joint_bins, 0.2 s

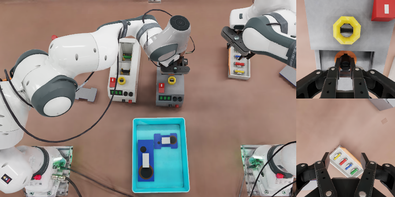R joints 7 -14 16 -133 4 120 -104, 425 -328 284, 0 0 -100, 80 60 0, 62. L joints -39 45 -20 -78 15 121 119, 431 -79 118, 0 0 -100, 1 100 0, 20. Camera -38 27 1054, 32 1 -95, -1 -100 -1

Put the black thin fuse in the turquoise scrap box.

128 131 128 133 131 127 157 182 128 125 127 129 127 124 128 1
